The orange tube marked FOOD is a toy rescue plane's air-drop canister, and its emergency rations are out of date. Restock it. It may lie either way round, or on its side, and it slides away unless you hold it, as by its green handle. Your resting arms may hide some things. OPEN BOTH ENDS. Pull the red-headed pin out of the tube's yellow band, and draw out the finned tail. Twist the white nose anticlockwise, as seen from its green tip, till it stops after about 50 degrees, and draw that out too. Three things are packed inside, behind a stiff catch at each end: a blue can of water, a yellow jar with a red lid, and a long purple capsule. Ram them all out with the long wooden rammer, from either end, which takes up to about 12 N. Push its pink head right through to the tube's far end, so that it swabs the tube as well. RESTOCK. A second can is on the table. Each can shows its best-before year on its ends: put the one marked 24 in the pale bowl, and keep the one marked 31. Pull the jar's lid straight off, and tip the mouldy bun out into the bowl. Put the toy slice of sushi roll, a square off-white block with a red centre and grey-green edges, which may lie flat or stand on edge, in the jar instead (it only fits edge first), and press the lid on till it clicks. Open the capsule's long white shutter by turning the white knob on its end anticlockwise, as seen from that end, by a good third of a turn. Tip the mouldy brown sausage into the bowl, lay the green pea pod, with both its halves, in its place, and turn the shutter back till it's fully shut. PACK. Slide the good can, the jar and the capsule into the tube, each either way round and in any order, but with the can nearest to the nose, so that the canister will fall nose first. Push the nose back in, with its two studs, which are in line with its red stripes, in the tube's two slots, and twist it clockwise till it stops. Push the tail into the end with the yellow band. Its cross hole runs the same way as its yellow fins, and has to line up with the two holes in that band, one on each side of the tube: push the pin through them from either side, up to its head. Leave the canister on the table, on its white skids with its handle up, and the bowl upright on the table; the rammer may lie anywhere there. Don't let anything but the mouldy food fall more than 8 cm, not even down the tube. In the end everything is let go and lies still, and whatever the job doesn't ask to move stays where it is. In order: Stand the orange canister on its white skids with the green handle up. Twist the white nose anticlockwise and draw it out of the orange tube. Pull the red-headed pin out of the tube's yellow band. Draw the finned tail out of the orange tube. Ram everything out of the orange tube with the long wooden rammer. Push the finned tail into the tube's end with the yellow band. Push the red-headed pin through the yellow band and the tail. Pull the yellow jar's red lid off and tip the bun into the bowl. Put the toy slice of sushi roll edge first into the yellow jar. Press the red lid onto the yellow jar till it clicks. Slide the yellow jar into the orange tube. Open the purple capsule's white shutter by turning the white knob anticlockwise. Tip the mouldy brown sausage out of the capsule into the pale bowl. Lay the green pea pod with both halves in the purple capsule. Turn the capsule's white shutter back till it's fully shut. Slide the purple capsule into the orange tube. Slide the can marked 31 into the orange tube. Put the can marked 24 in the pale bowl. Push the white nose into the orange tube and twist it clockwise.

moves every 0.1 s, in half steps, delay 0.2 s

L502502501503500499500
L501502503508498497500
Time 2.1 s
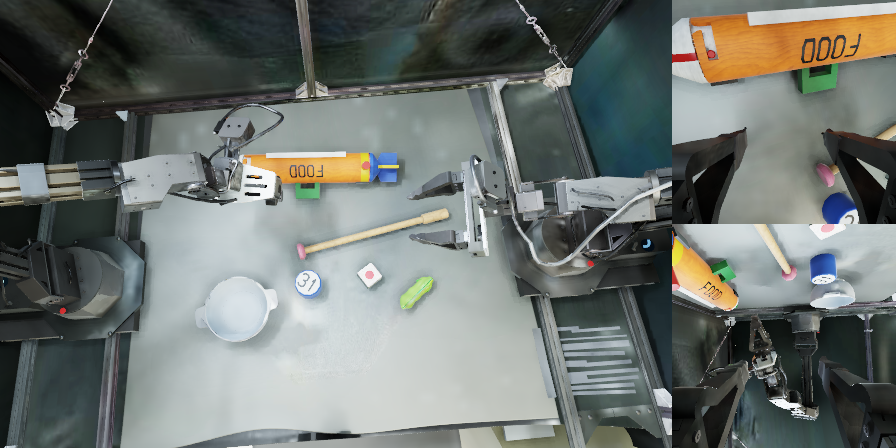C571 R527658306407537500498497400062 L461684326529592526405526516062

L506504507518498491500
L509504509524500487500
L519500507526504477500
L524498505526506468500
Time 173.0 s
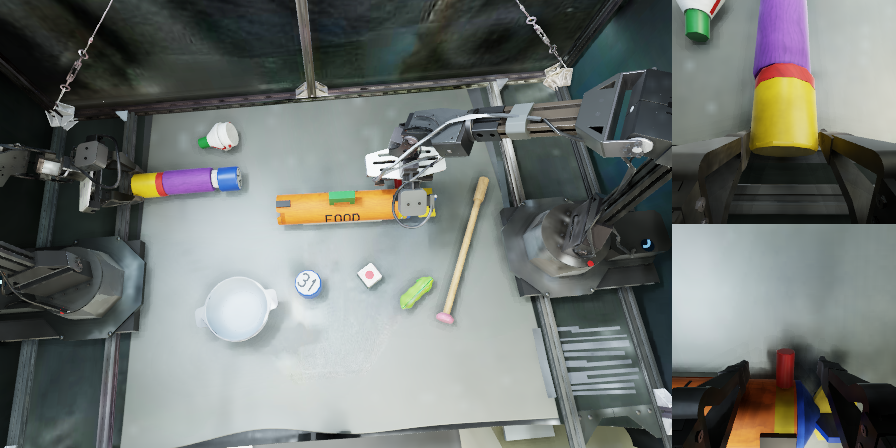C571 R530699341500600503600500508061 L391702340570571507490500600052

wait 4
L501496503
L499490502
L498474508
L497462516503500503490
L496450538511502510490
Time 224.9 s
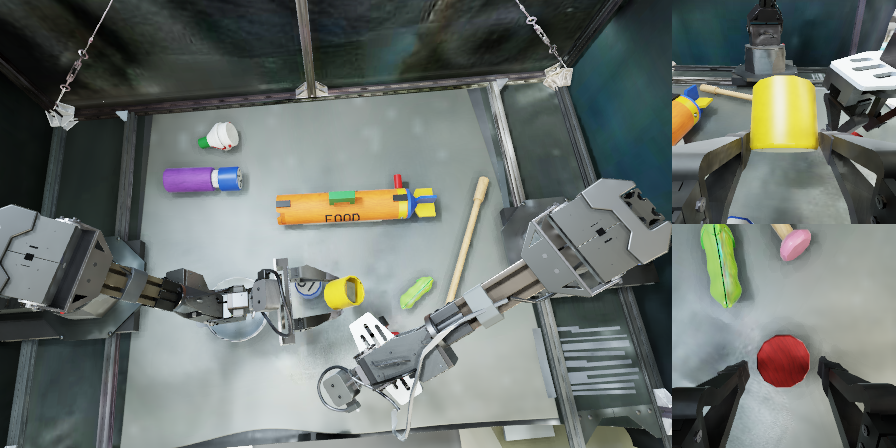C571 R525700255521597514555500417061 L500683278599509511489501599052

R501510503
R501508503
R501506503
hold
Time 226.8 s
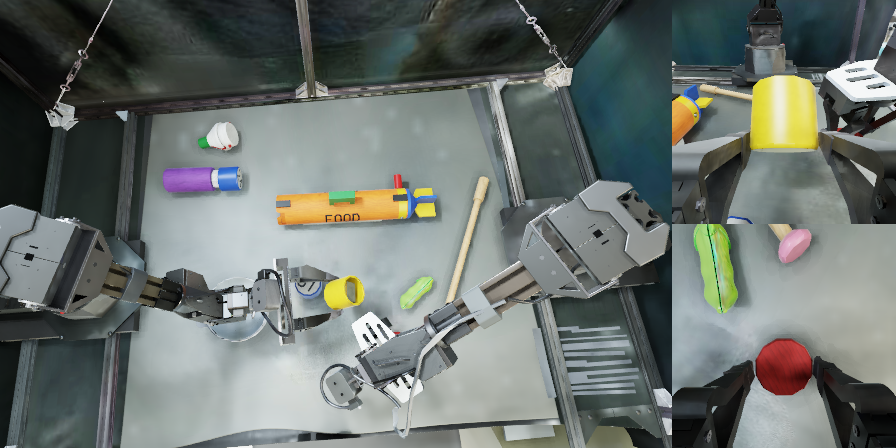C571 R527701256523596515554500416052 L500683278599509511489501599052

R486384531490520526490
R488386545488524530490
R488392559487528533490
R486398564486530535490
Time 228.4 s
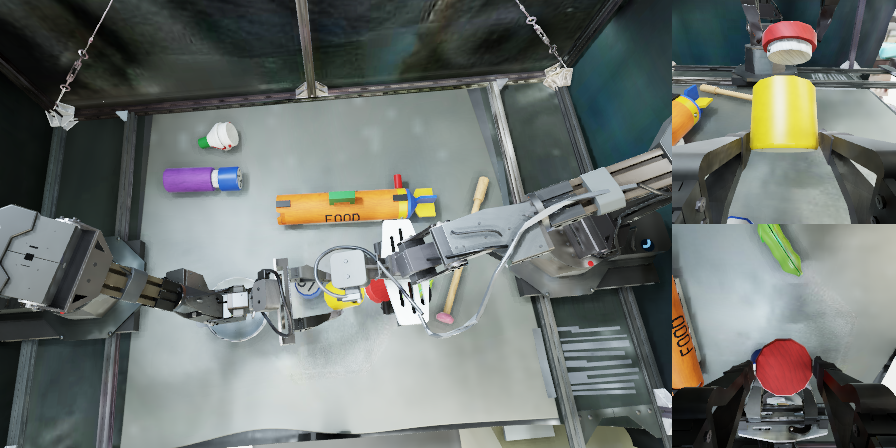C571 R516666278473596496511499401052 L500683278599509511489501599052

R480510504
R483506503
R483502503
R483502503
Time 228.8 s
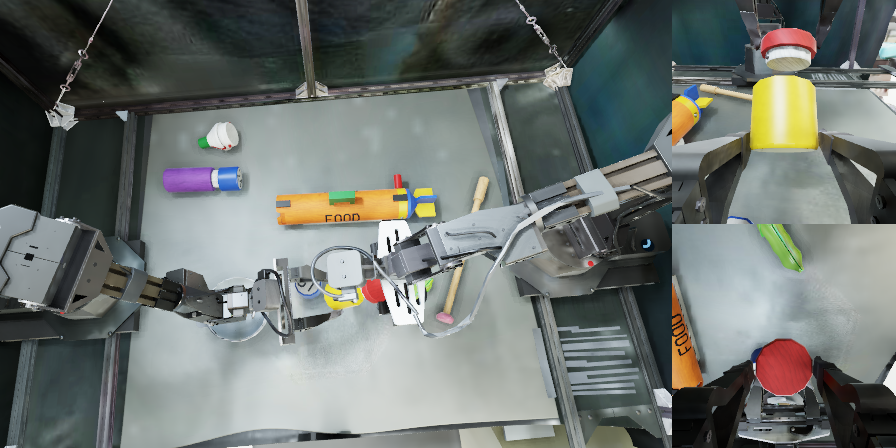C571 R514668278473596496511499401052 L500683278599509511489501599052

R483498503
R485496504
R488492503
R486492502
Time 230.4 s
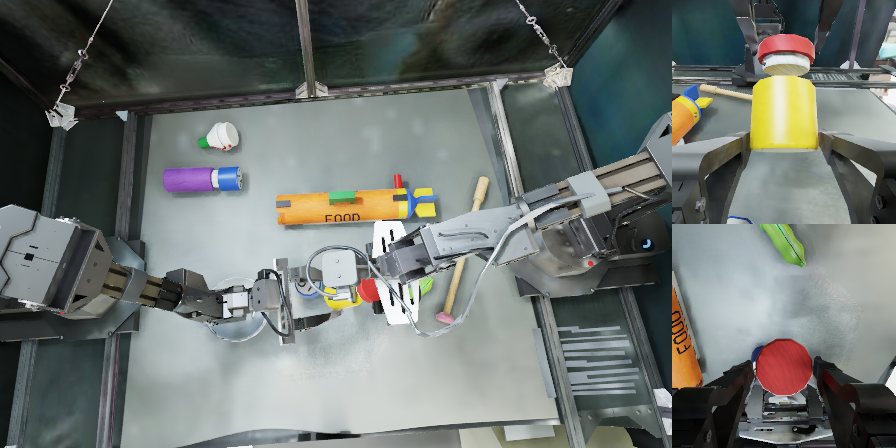C571 R513669279472596496510499401052 L500683278599509511489501599052

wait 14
R494504499
R491508500
R485512500
R483512499
R487510499
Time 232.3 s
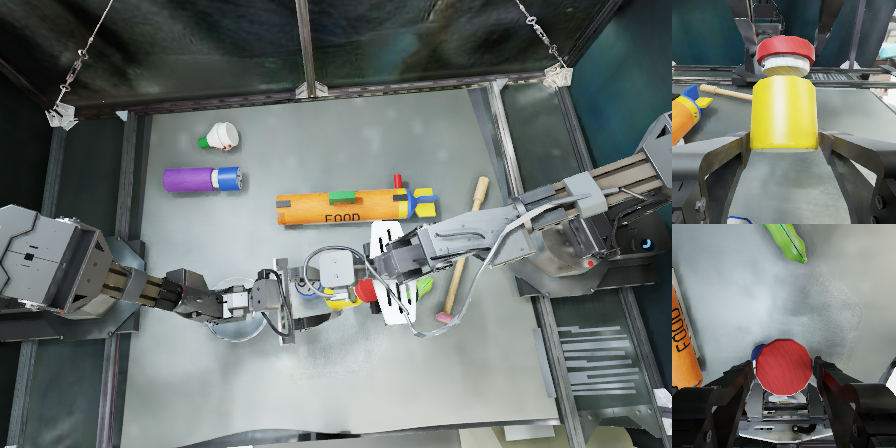C571 R511670279472596496511499401052 L500683278599509511489501599052

R487508499
R489510499
R491508500
R494504499
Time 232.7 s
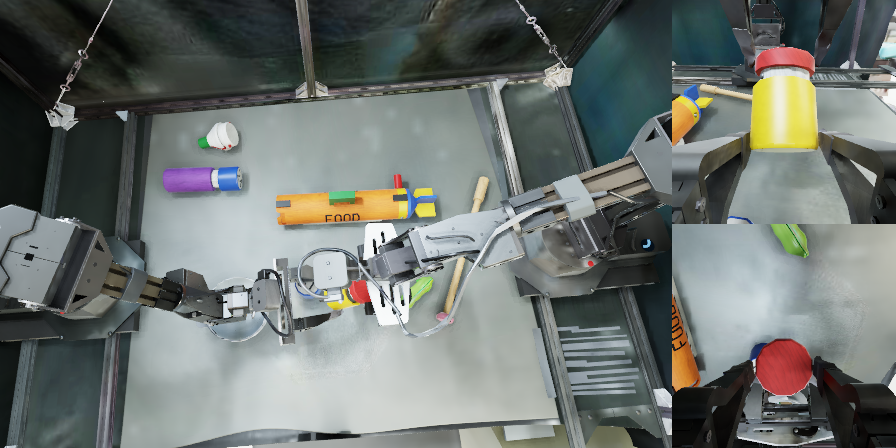C571 R509671278472596496511499401052 L500683278599509511489501599052

R492500498
R491496500
R489492499
R491492500
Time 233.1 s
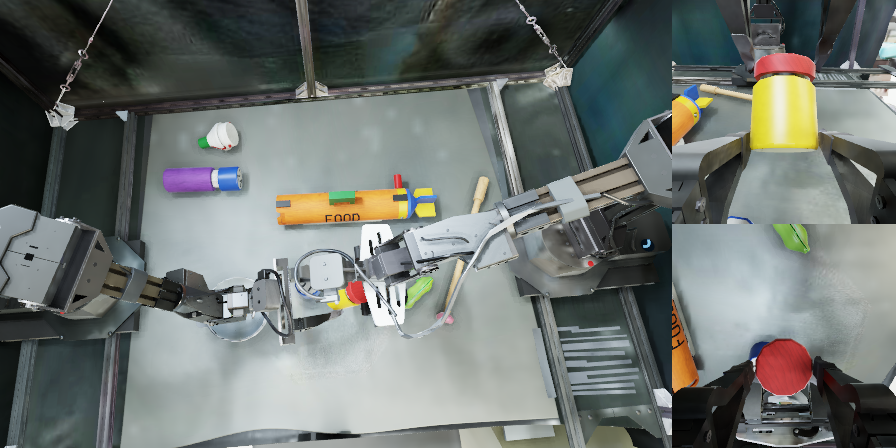C571 R508672278472596496511499401052 L500683278599509511489501599052

R489492499
R491494500
R491492500
R491492500
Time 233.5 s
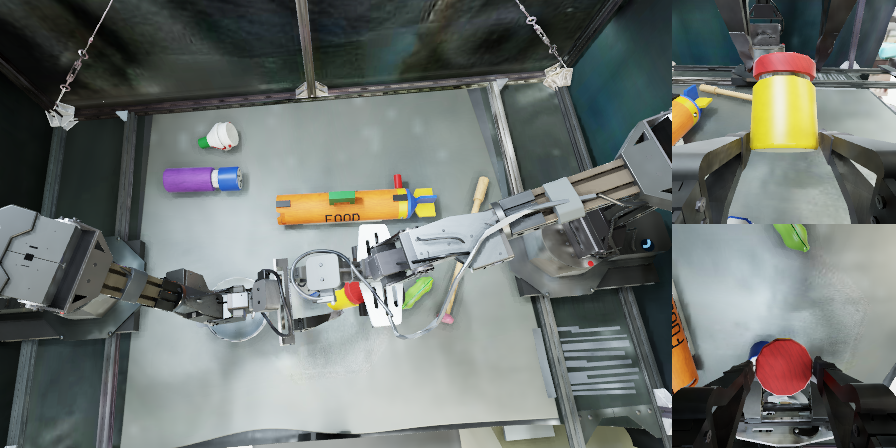C571 R508671278473596496511499401052 L500683278599509511489501599052

R491492500
R493494501
R493494501
R493494501
R493494501
R493494501
R493494501
R493492501
R493494501
R495494502
R497496501
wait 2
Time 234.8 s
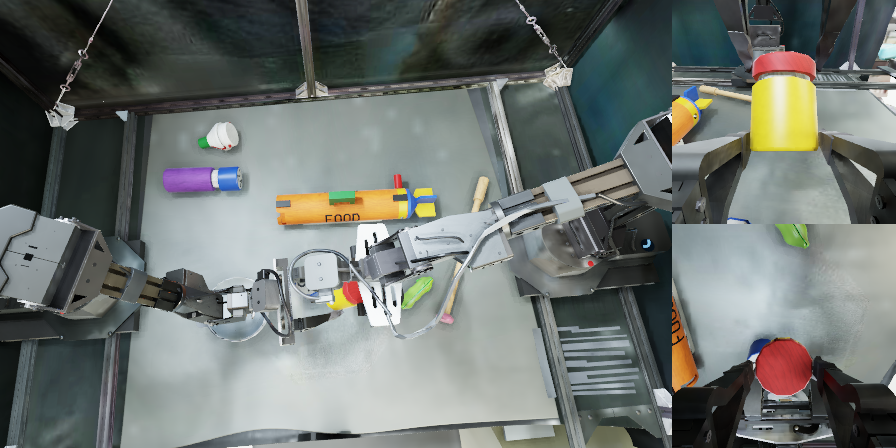C571 R507671278473596496511499401052 L500683278599508511489501599052

R497498501498500504490
R497500501498500508490
R500500500497500512490
R505502503499500513490
R506504501499500513490
R508504502500500513490
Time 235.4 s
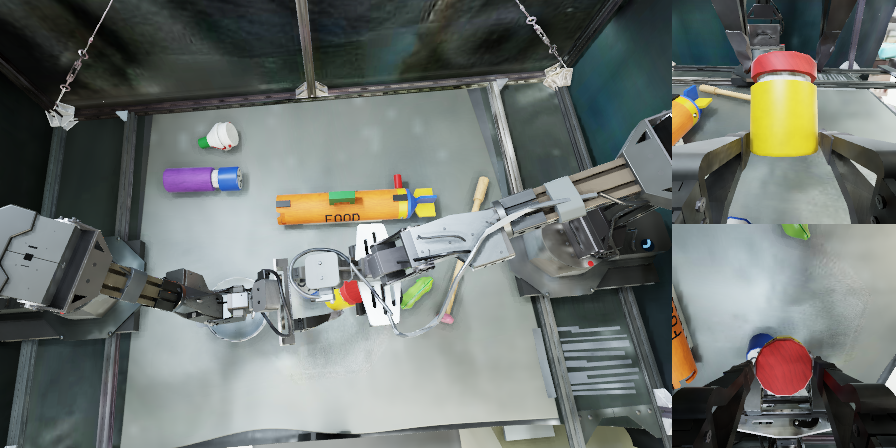C571 R505671278466594494511498401052 L500683278599509511489501599052

R509506500499500511490
R507512499 L501500498
R507518499 L503496497
R505520498 L504494500
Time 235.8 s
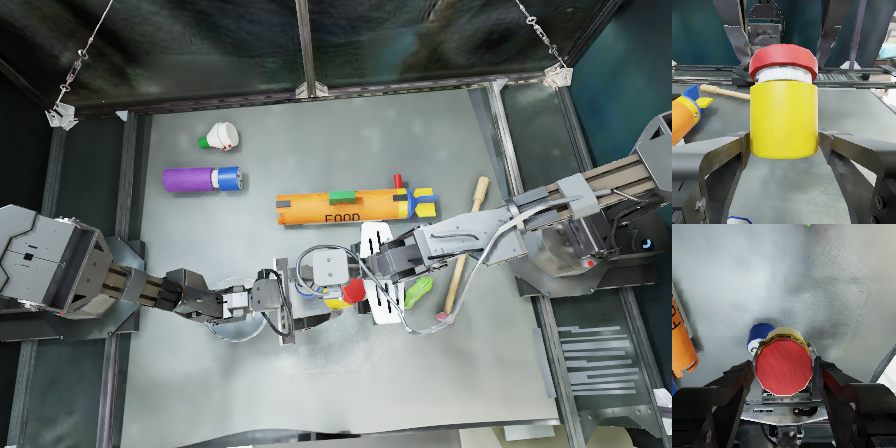C571 R504670278459591494511498401052 L500683278599509511488501599052

R505524498 L508488497
R504528500 L512484499
R507526499501502494490 L512480499
R507524499 L513476501501500494490
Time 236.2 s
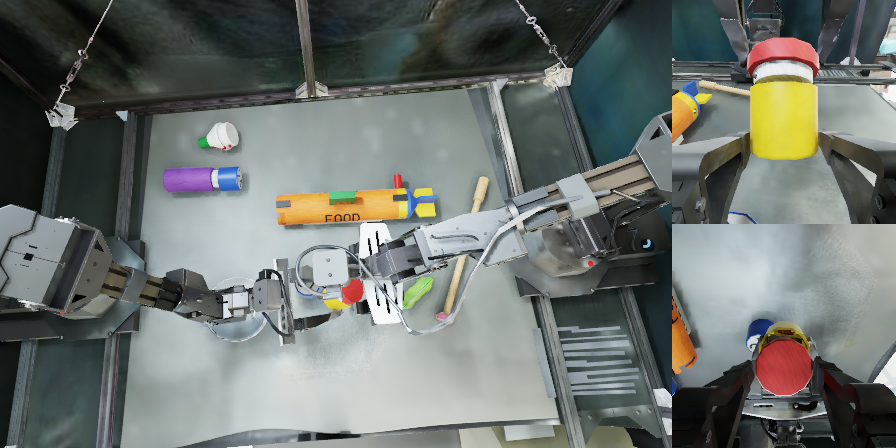C571 R503671278458591493512498401052 L500685278599512511489501599052

R509522500 L513472501500500491490
R509520500 L513472501500500491490
R513516500 L511474501500500491490
R515514500 L506478501500500491490
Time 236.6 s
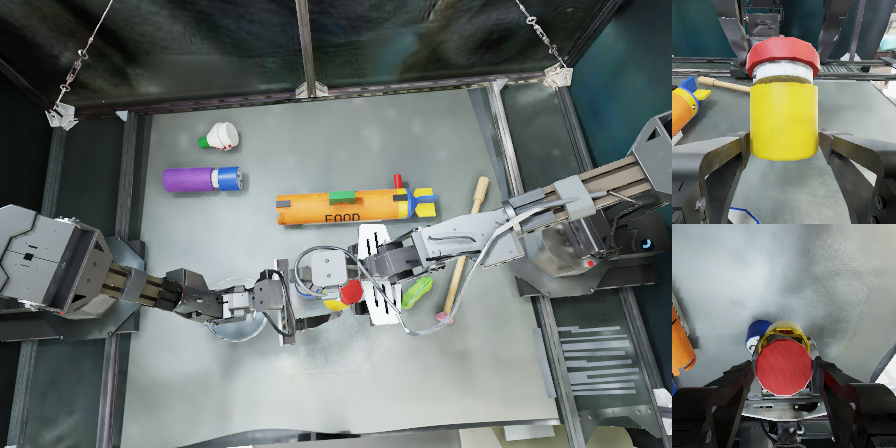C571 R503671278458591493511498401052 L500685278599512511489502599052

R517512501 L506480501500500491490
R520510500 L503484499500500491490
R520514500501500494490 L503486499501500494490
R520516500502500492490 L503490499
R522518501502500492490 L503492499
R520516500502500492490 L503490499
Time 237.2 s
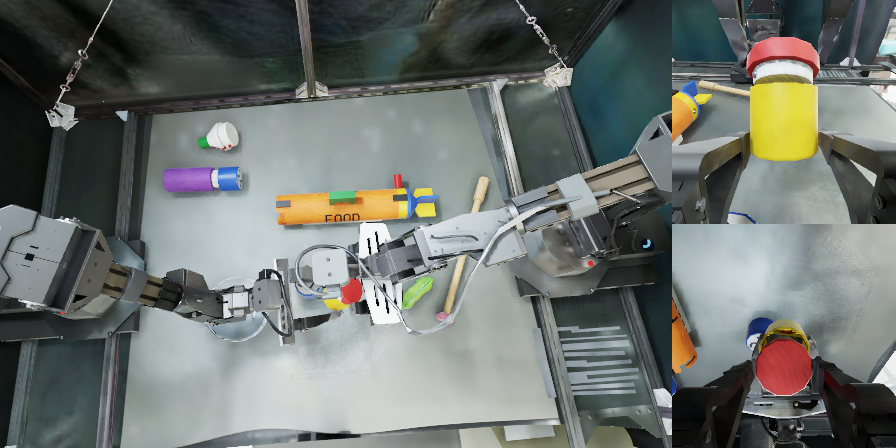C571 R503670278457590493511498401052 L500684278599511511489502599052

R520516500502500492490 L503492499
R520516500501500494490 L503492499
R518516499501500494490 L503490499
R518518499501500494490 L503492499
R518518499501500494490 L503494499
R518516499501500494490 L503494499
R518518499501500494490 L503494499
R518518499501500494490 L503494499
R518516499501500494490 L503494499
R518516499501500494490 L503494499
R518518499501500494490 L503494499
R518518499502500492490 L503494499
R518518499501500494490 L503494499
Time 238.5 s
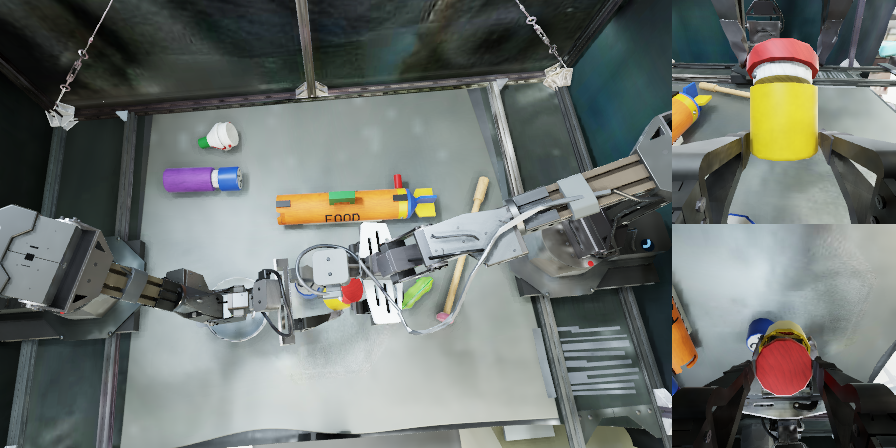C571 R503670278458590493511498401052 L500684278599510511489502599052

R518518499501500494490 L500494500
R518518499501500494490 L498492499
R518518499501500494490 L494490499
R518518499502500492490 L489488499
R518518499502500492490 L485486500
R518520499502500492490 L485486500
R518520499502500492490 L487490499
R518520499502500492490 L489496499
R519520498502500492490 L492496498
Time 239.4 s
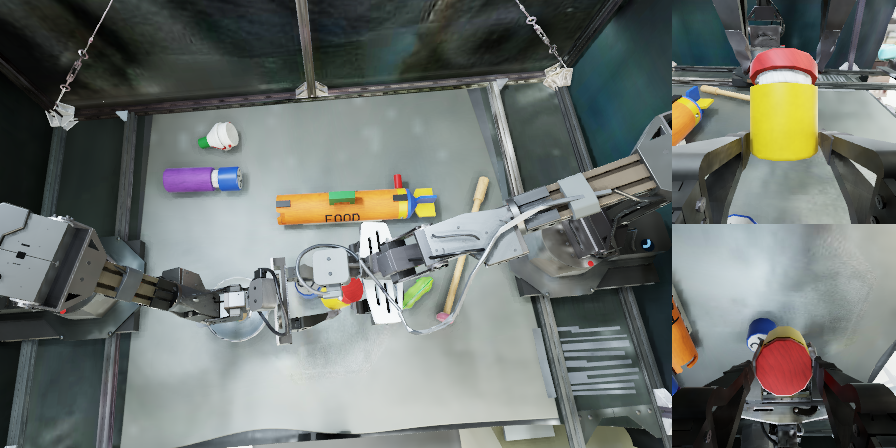C571 R503670278458590493511498401052 L499682278599509511489502599052

R519520498502500492490 L491498500
R519520498502500492490 L491498500
R519520498502500492490 L493496501
R519520498502500492490 L491498500
R519520498502500492490 L491498500
R519520498502500492490 L494498499
R521520499502500492490 L494498499
R521520499502500492490 L494498499
R521520499502500492490 L494498499
R519520498502500492490 L494498499
R521520499502500492490 L494498499
R518520499502500492490 L494498499
R518520499502500492490 L494498499
R518520499502500492490 L494498499500500504490
R518520499502500492490 L492496498500500509490
R518520499502500492490 L492494498499500513490
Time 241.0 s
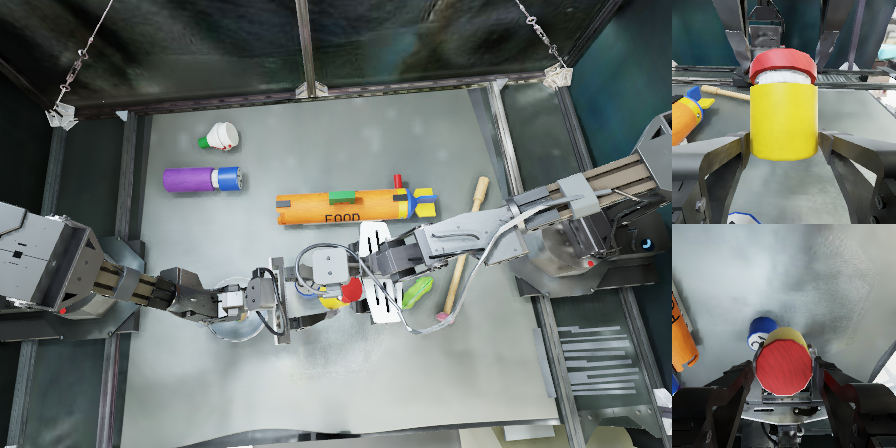C571 R503670278457590494511498401052 L498682278599509511489502599052

R518520499502500492490 L492494498499500513490
R518520499502500492490 L492496498499500513490
R518520499502500492490 L492494498499502513490
R518520499502500492490 L494494499499502513490
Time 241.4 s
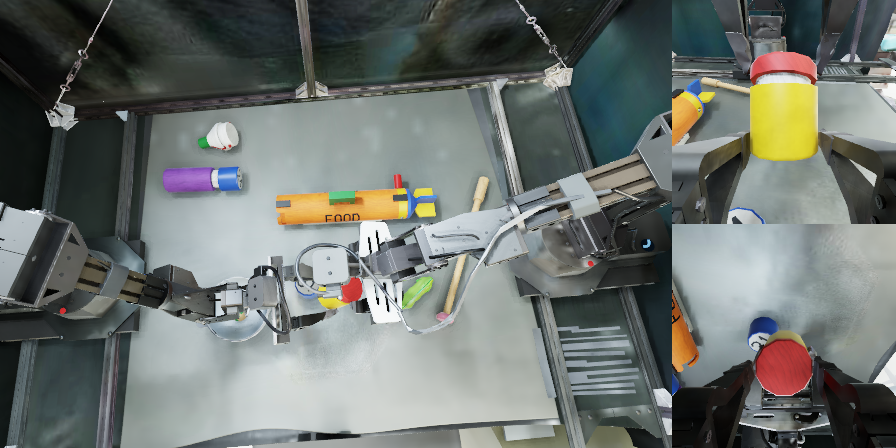C571 R503670279457590494511499401052 L497681278598517511488502599052

R518520499501500494490 L495492497500502513490
R516516499501500494490 L495492497501500512490
R516516499501500494490 L496494498498500508490
R516514499501500494490 L497492497
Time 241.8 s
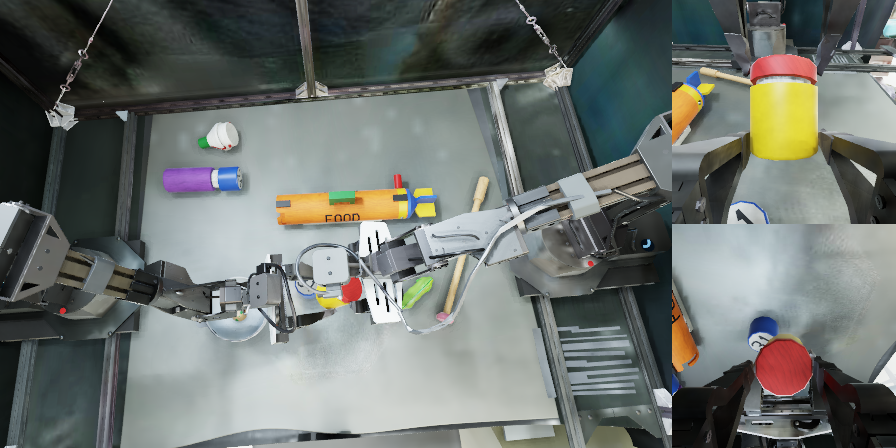C571 R503670279457590494511499401052 L496681278596525511489501599052

R516514499501500494490 L499494497
R516516499502500492490 L499496497
R516516499502500492490 L499496497
R516514499501500494490 L499496497
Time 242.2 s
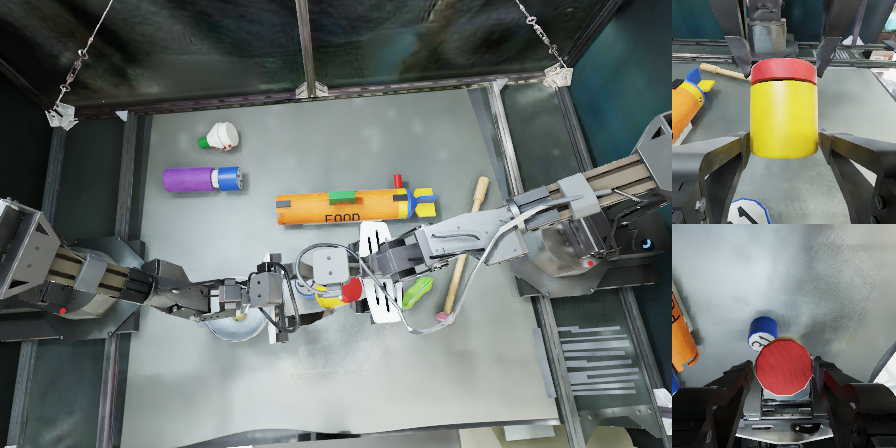C571 R503670279457590494511498401052 L496681278596526511488502599052

R518516499502500492490 L499496497
R516514499501500494490
R516514499502500492490 L499496497
R516514499501500494490 L499496497
R516514499501500494490
R514514498501500494490
R514514498501500494490
R514514498501500494490
R514514498501500494490
R514514498501500494490
R514514498501500494490
R514516498501500494490 L501498498
R512516497501500494490 L503498499
R510520498501500494490 L505494498
R508522497501500494490 L509492500
R507522499501500494490 L509488500
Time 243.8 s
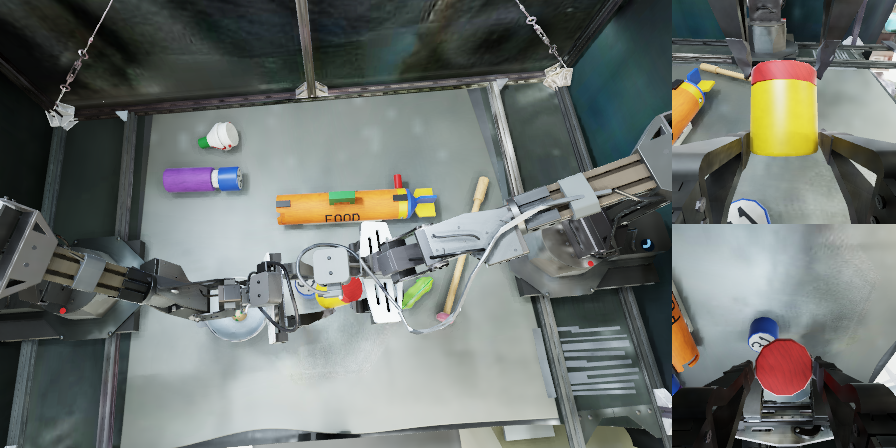C571 R503670279457590494511498401052 L496680278596527510489502599052

R507522499501500494490 L511488501
R507518499501500494490 L511486501
R507518499501500494490 L513486501
R509514500 L510486502
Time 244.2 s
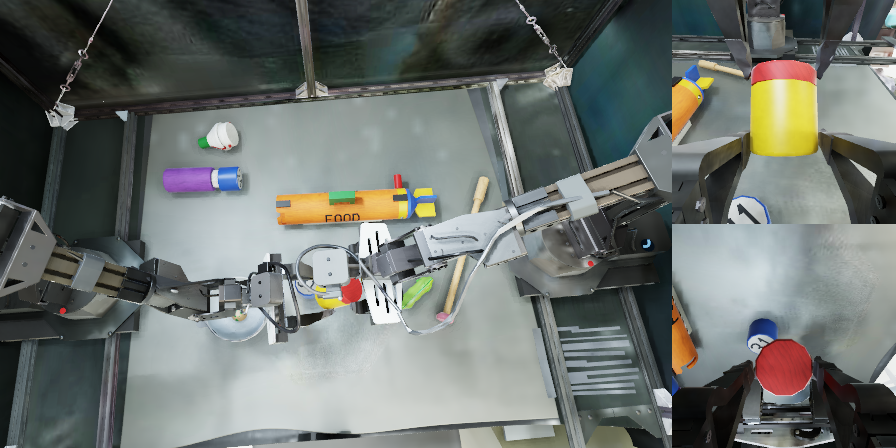C571 R503671278457590494511498401052 L496681278595528510489502599052

R511514501 L508488502
R513512501 L506490501
R513510500 L502492501
R513510500 L504492500
R512512499 L502496501
R512514499501500494490
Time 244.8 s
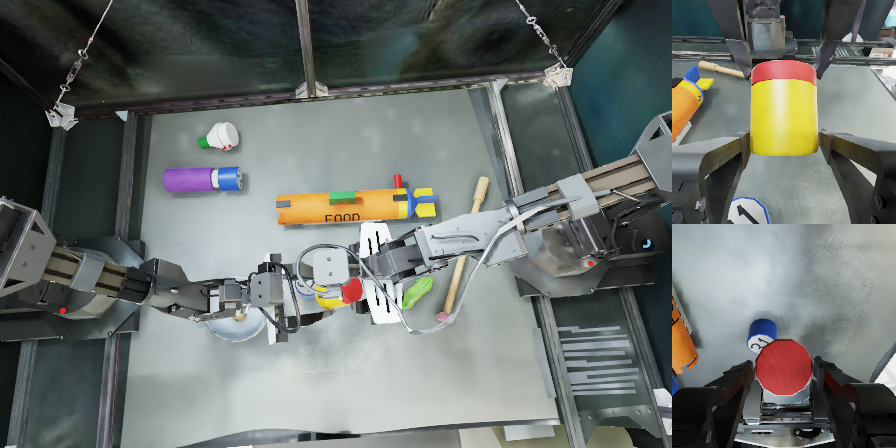C571 R503670278457590494511498401052 L496680278596527510489502599052

R511514501
R511514501
R511514501
R511516501503500495490
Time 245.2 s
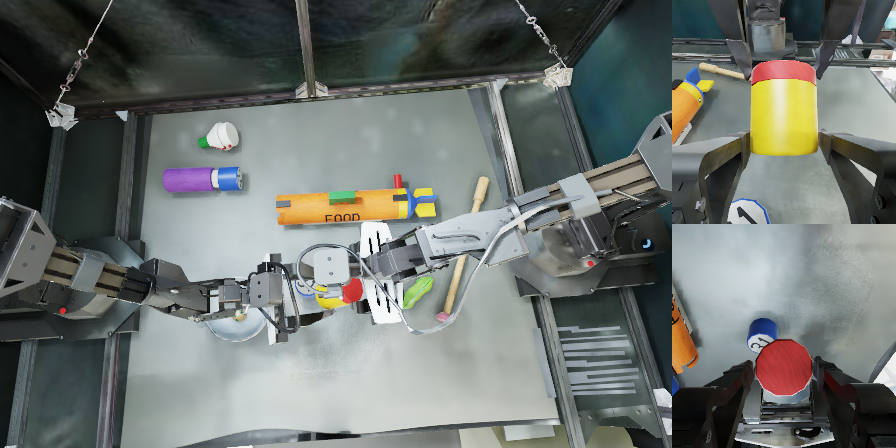C571 R503670278457590494511498401052 L496680278596527510489502599052

R511516501501500494490
R511518501501500494490
R511518501501500494490
R511518501503500495490
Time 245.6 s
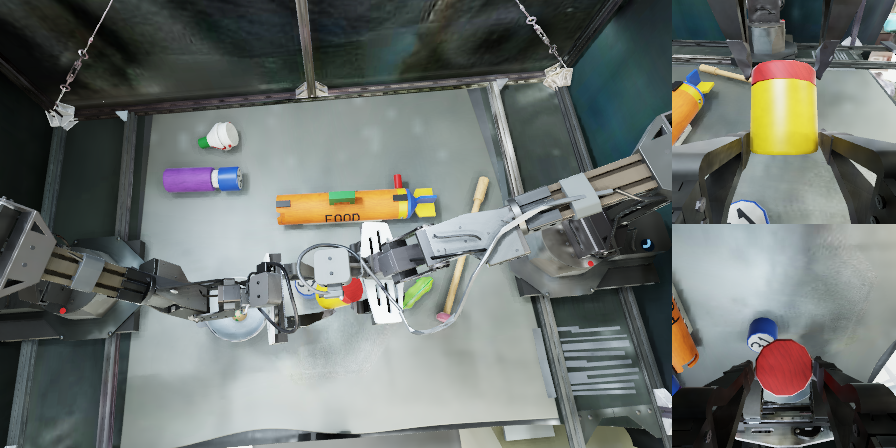C571 R504670278457590494511498401052 L496680278596526510489502599052

R511518501503498495490
R510518502503500495490
R510516502501500494490
R511516501501500494490
R511516501501498494514
R510516502503500495511
R508516502503500495508
L499504502
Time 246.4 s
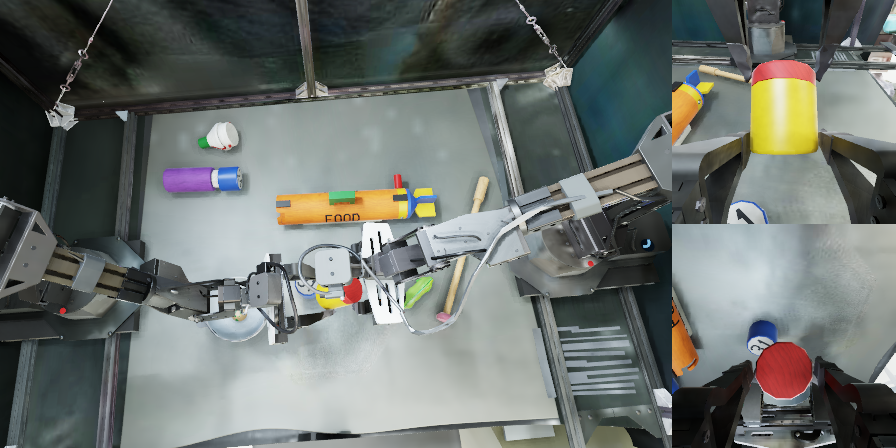C571 R506672279460592494510498401061 L496679278596525510489502599052

R497500497 L499504502
R497498497 L501504503
R497498497 L499504502
R495496497 L499504502
R495496497 L500502504
R495496496 L498502504
R499484497 L490490513503498503490
R503474497 L479478521506498507490
R508458506499498506500 L462472540508496510490
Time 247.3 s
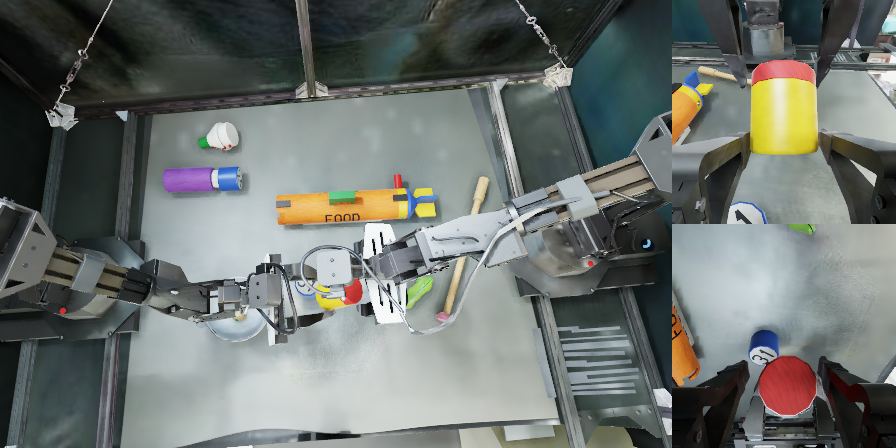C571 R507673279462592495510499400061 L496678278596526510490501599052

R510444516498498510500 L446472554509494513490
R510446520498500510500 L447474557509494513490
R512460536499502513500 L441482556508494515490
R512466550498500514500 L436488556508494517490
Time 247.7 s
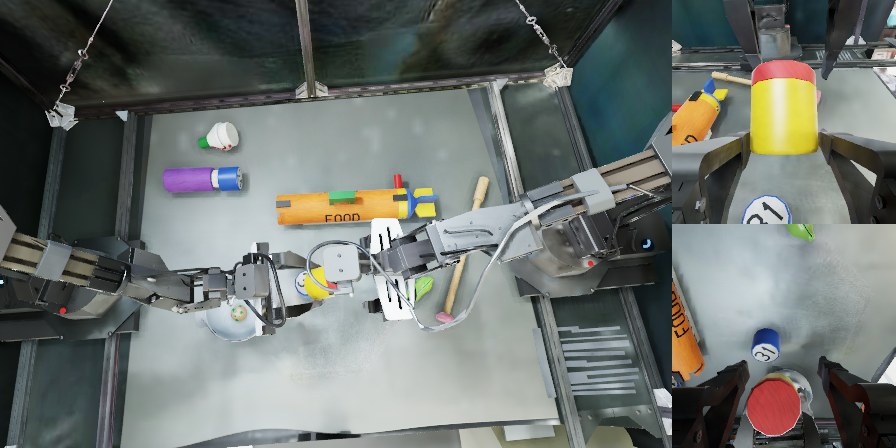C571 R509667281460591494510498401061 L490671284595529512489495599052

R512468559500500515500 L431492558507494519490
R507474547499502513500 L445500547506494516490
R503488550498502514500 L442508548505494518490
R503498561499500517500 L435516549506494520490
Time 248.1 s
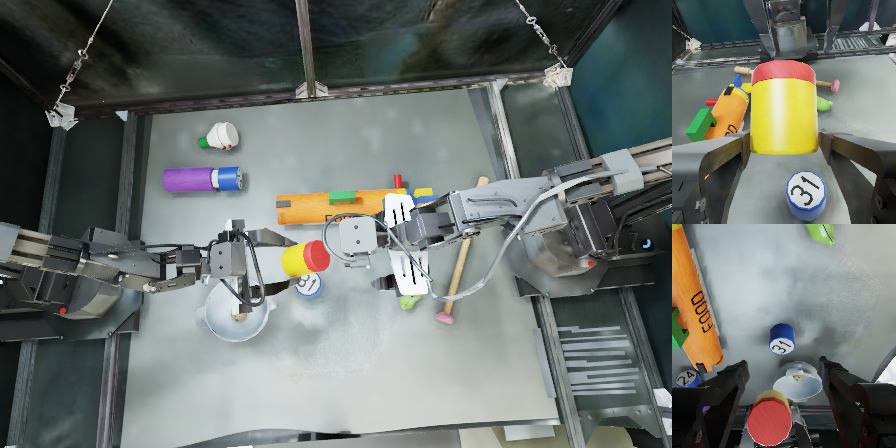C571 R512663290455589495510499400061 L480667292592535516487489598052

R501500578498502519500 L427518557505492522490
R499498564498504514500 L443520546502494519490
R497504558498504514500 L445528543500494520490
R495512557500502515500 L440538545502494525490
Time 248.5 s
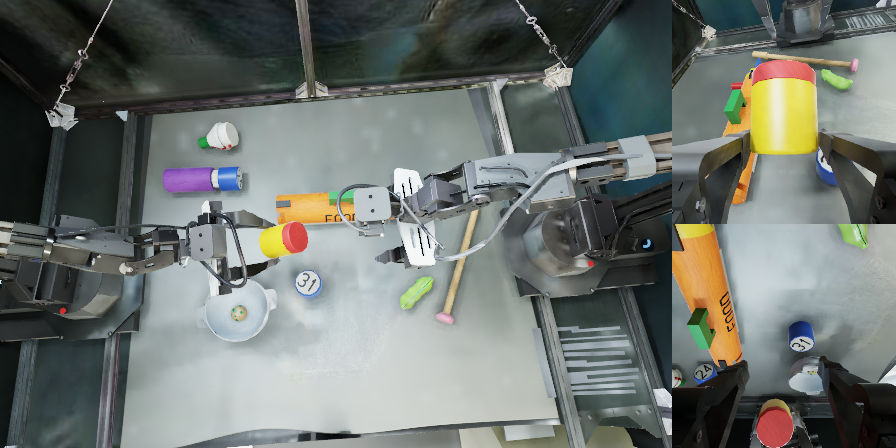C571 R514664301448585494510499400061 L470667300588542520485484598052

R492516569499504517500 L432544552502494529490
R491512558498506514500 L444540540498494523490
R489514552498506514500 L447548539494494526490
R485522552500504513500 L444558540492494532490
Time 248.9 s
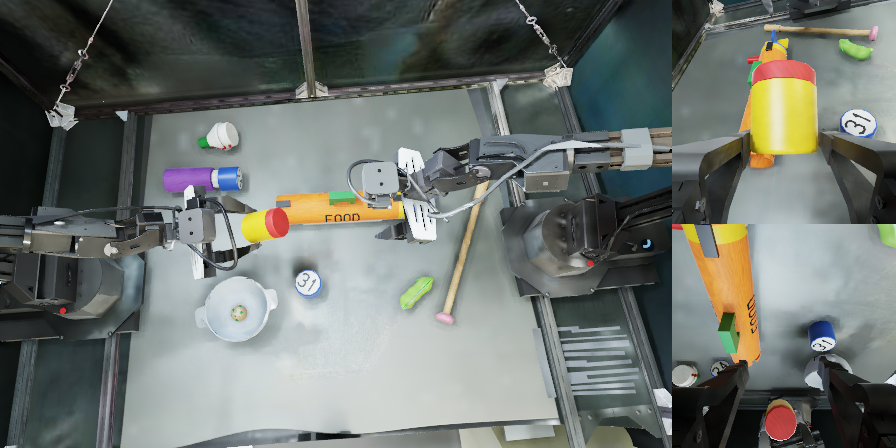C571 R514668311442581494509499400061 L460671308582552524485479597052

R484528559499506513500 L440562543493494534490
R479534559499508513500 L446570541488496536490
R473538554499508513500 L450578536484498539490
R475530539498508510500 L465566528481498531490
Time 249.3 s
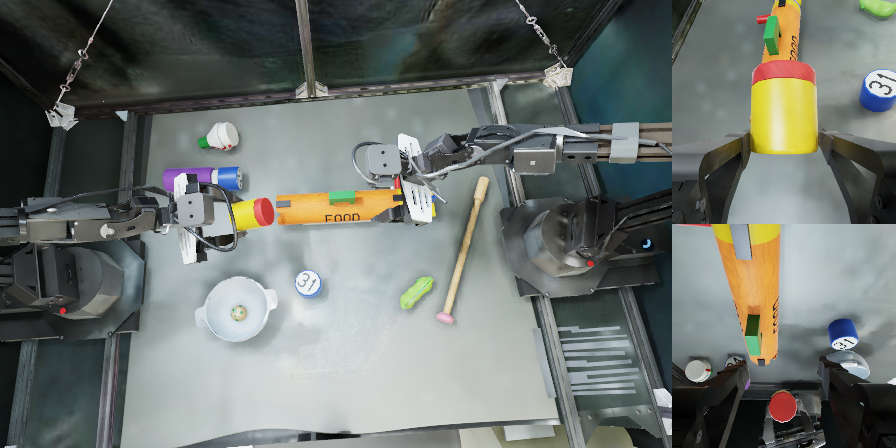C571 R511673321435576494510501400061 L451681316570568523488479597052

R474532528497508507500 L477560525478498527490
R473532520498506504500 L485558522477500525490
R472532518500506504500 L486558520478500523490
R474528514 L495550515480500519490
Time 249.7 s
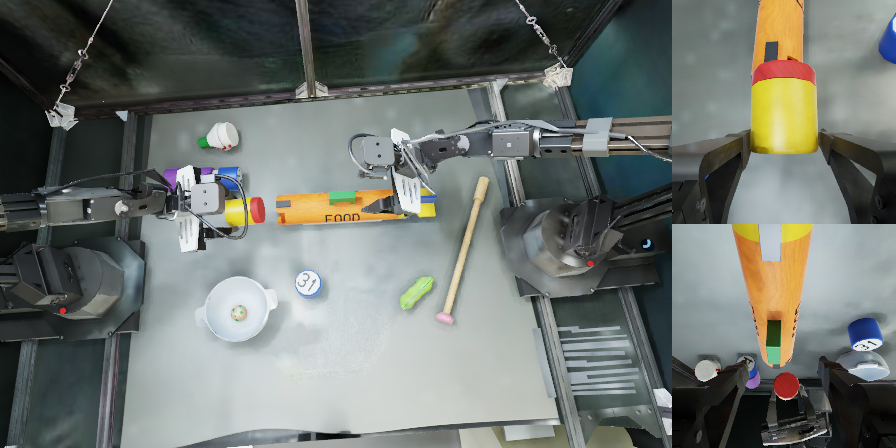C571 R507678324433574495508500400061 L447690320559579517491486599052

R473520510 L501542512482500516490
R475518506 L503534508485500513490
R475510506 L502528505487500509490
R479502503 L501522503490500507490
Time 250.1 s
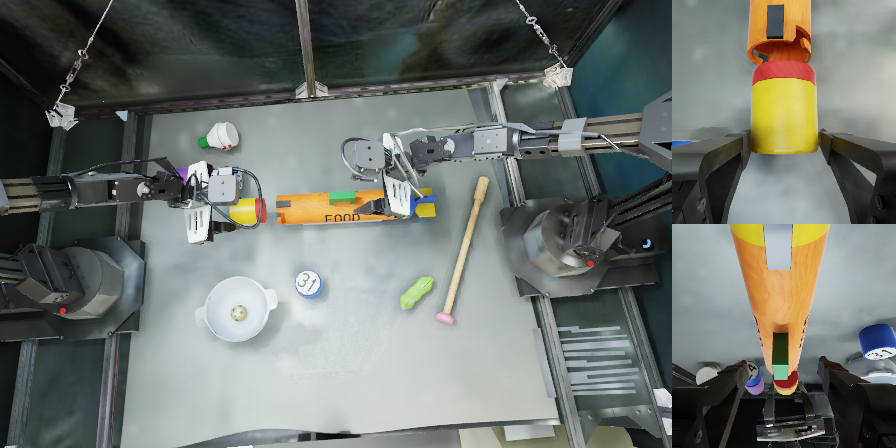C571 R505684326432573496506500400061 L447697322551585509493493600052

R479502501 L503518503491500505490
R478502501 L505518503491500505490
R477504502 L507518503490500507490
R479500501 L505514503491498505490
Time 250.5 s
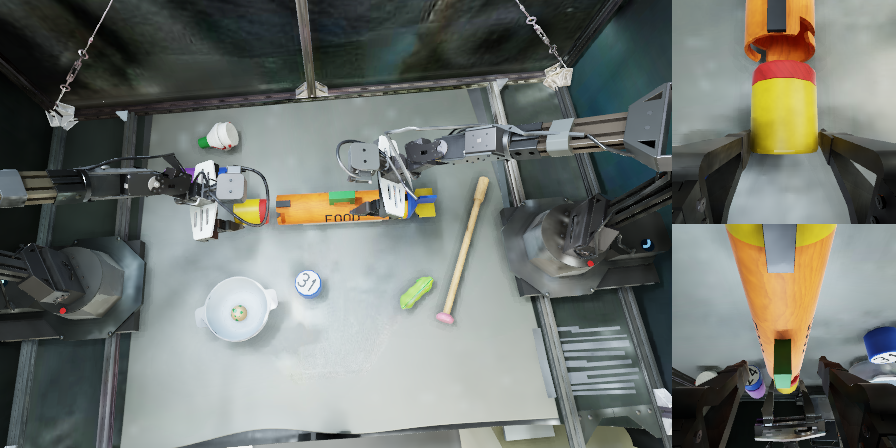C571 R503686326432573496505500400061 L448699323549587506494496600052

R482498501 L504510502494498504490
R484494501 L503508499495498502490
R486494502 L503506499
R488492501 L501506498
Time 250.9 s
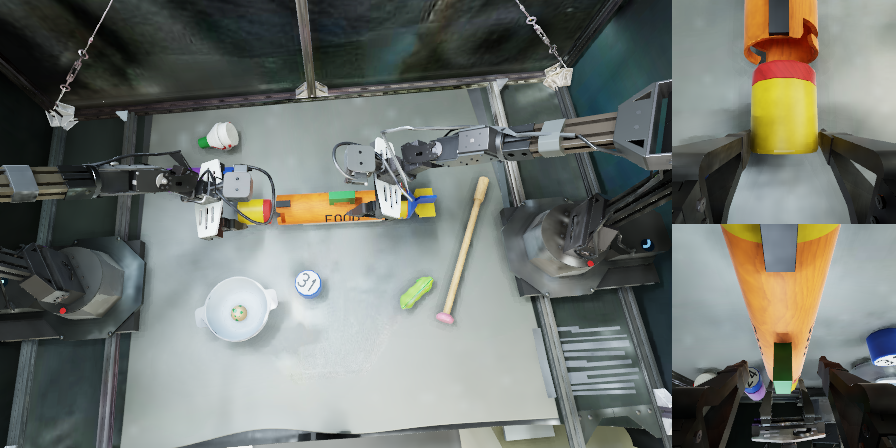C571 R502687326432573496505500400061 L449700324548588505495497600052

R488492501 L499508497
R488492501 L499508497
R488492501 L499506497
R490492502 L499506497
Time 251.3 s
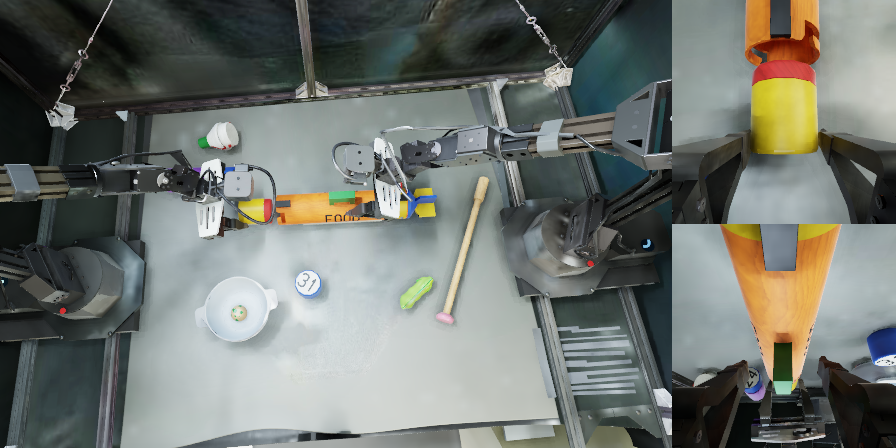C571 R501687326432573496505500400061 L449700324548588505495498600052

R488492501 L499506497
R488490501 L499506497
R488492501 L497506497
R488492501 L499506497
R488492501 L499506497
R488492501 L498504499
R488492501
R488492501
R493494501
R496494500
hold
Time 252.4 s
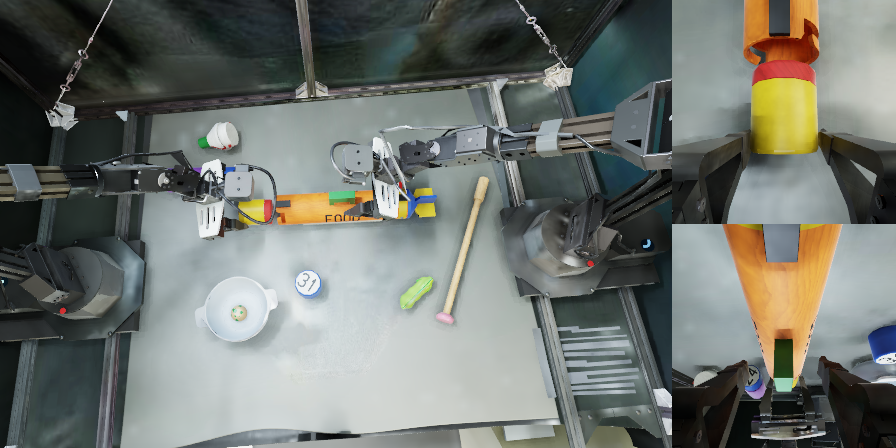C571 R500686326431573496505500400061 L449701323547588504494499600052

hold
hold
hold
hold
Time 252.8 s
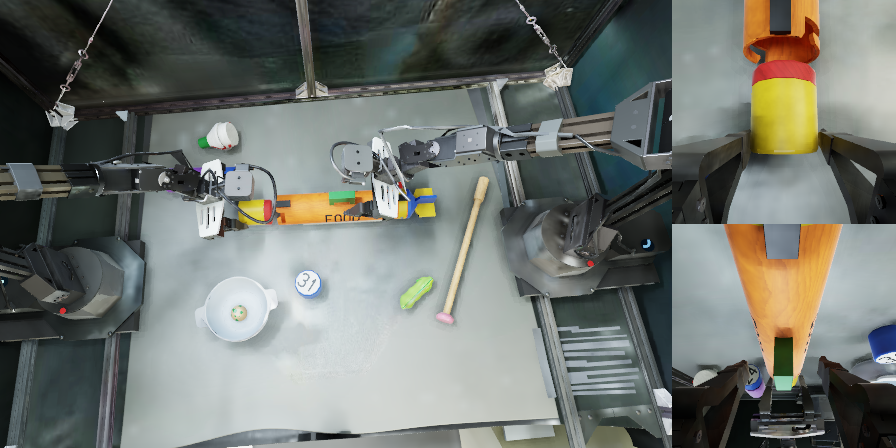C571 R500686326431573496506500400061 L449701323547588503494500600052

R498498499501500498460
R498498499500500500460
R500500500500500500460
R501500503500500500472
R501500503500500500485
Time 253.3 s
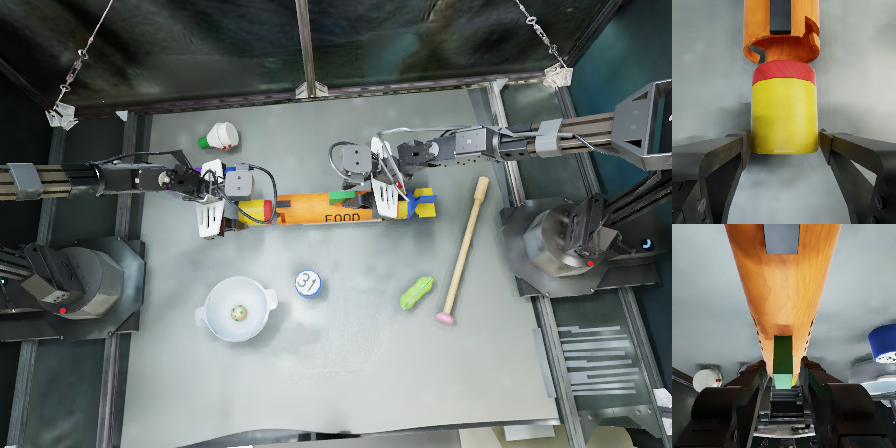C571 R500686326432573497506501400016 L449701323547588503494500600052

R501500503500500500485
R501500503500500500485
hold
hold
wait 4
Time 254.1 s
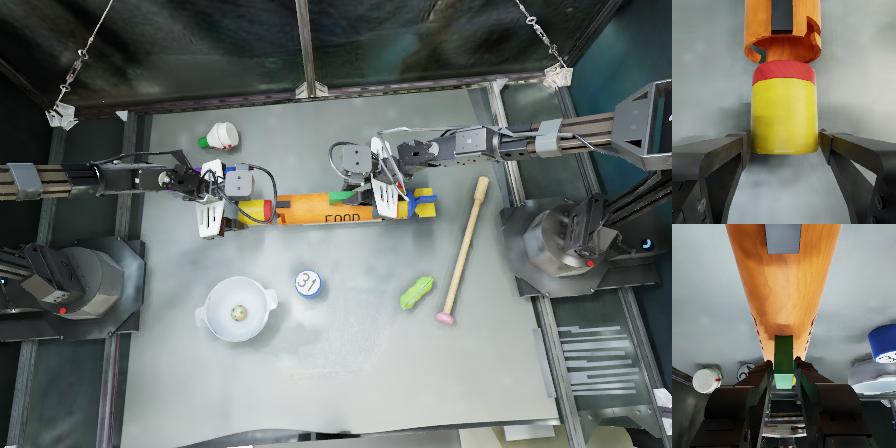C571 R500686326432573496506501400016 L449701324547588503494500600052

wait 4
L506500501498500495490
L512498503498500490490
L517498506500498491490
L521500503500498496490
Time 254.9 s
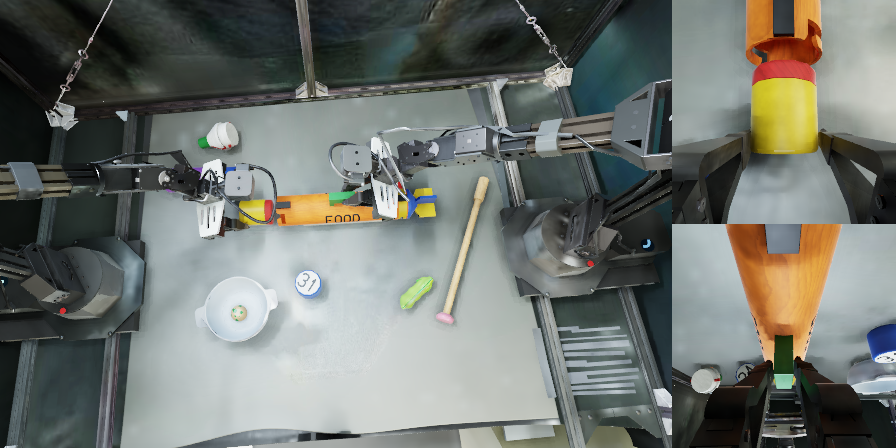C571 R500686326432573496506500400016 L450701324550587502495500600052

L525498503
L529496500
L529494500
L528492502
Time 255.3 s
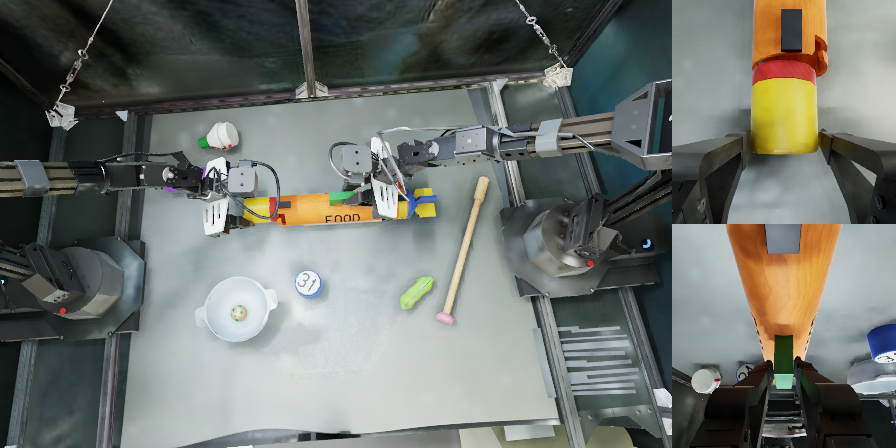C571 R500686326432573496506500400016 L453701325551586503493501600052

L529494498
L530494496502504496490
L535492496503504495490
L538492494503504495490
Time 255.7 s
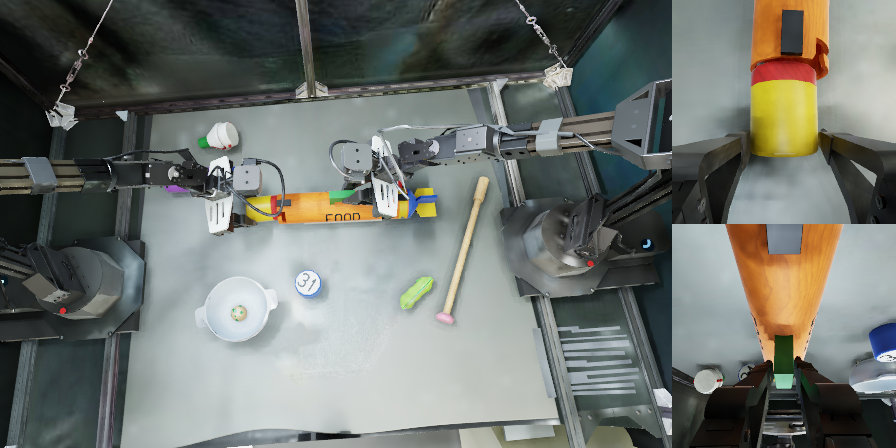C571 R500686326431573496505500400016 L453702326549587503491502600052

L541488493504504495490
R499502497 L546486491505506494490
R499502497 L550486492505506494490
R498502495 L556484493505506494490
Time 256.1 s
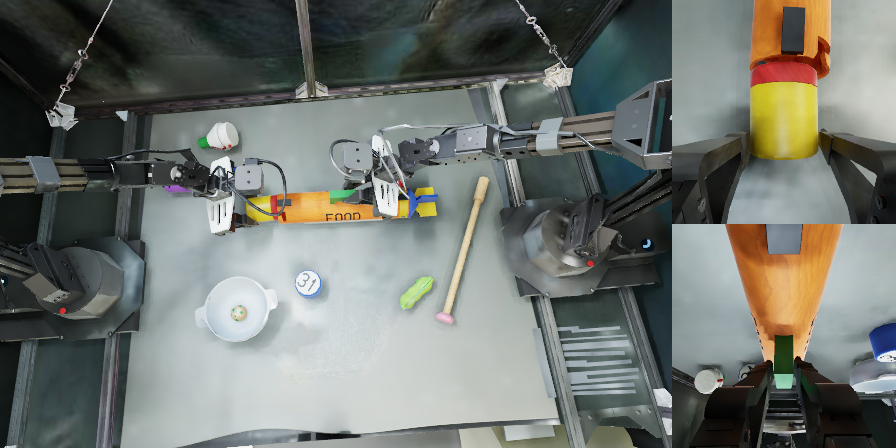C571 R500686327432573496505500400016 L454702326549587502490503600052

R498502495 L560484495505506494490
R496502494 L562484494506508492490
R495502491 L567482494506508492490
R494502493 L567482494506508492490
